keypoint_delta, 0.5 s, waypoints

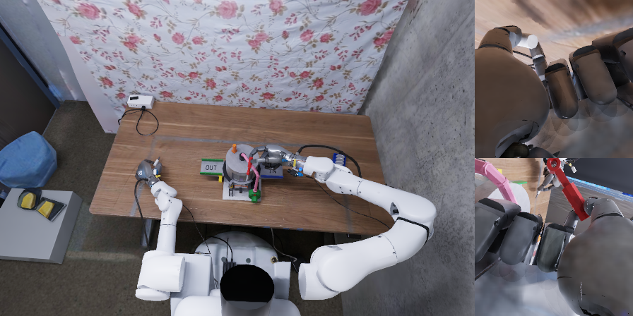R 77 938 551, -90 17 -40, 25 -54 -80, 12, tips -54 -152 226, -53 -173 228, -21 -142 134, -1 -145 130, 17 -145 120. L -391 1227 692, 13 83 54, -98 0 22, 11, tips -72 156 213, -72 178 214, -35 150 115, -15 151 116, 7 157 113. Camera 1264, 2 86 51, 100 -2 0

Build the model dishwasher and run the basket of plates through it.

R504499497504492488499507507t500500500i500500500m500500500r500500500 L505477495520500497497500500
